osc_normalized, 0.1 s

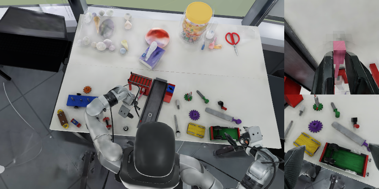R 166 -360 185, 73 31 -61, 38 -92 -1, 86. L 311 92 30, 22 -14 -96, 50 87 -1, 14. Camera -41 37 993, 39 2 -92, 9 -100 2

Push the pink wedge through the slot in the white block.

[0.000, 0.000, 0.000, 0.000, 0.000, 0.000, -1.00, -0.002, 0.000, -0.001, 0.004, 0.000, 0.000, 1.00]
